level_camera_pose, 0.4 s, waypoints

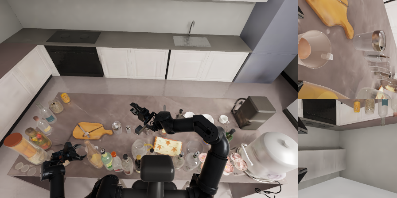R -93 764 609, -80 -5 59, 4 -100 -3, 55. L -483 1138 457, 64 57 52, 63 1 -78, 92. Camera 1241, 2 74 67, 100 -3 0
R477691402420495559504400497055 L379784364564557552563501422092

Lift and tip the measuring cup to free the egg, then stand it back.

R477691402420495559504400497054 L389805372564557552563501422093
